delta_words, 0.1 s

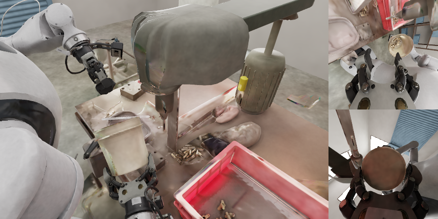R -93 481 360, -26 -10 96, -95 23 -23, 112. L -175 392 574, 58 63 -52, 24 -74 -63, 62. Camera 687, 0 64 77, 100 0 0

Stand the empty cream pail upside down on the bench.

R right 8 up 6 near 19 tipaway 1 cw 1 tipright 2 close 11 L left 2 down 1 away 5 tipaway 0 open 1
